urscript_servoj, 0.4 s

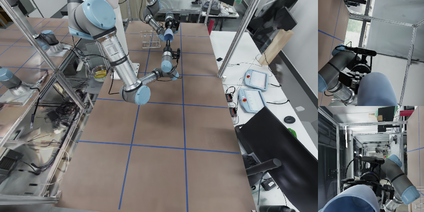R joints 39 -55 78 31 113 117, 431 -36 375, 2 100 7, 0 7 -100, 4. L joints -43 -123 -85 -206 -118 -131, 430 60 409, 0 -100 -1, 18 -1 98, 88. Camera 419 -1139 1000, -3 58 -82, 100 6 0
servoj([0.6751, -0.9597, 1.3675, 0.5381, 1.9728, 2.0457]) # right
rq_move(243) # right
servoj([-0.7502, -2.1529, -1.4855, -3.5879, -2.0510, -2.2925]) # left
rq_move(0) # left

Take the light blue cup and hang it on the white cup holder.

rq_move(255) # right
servoj([-0.7295, -2.1877, -1.4720, -3.5566, -2.0387, -2.2716]) # left
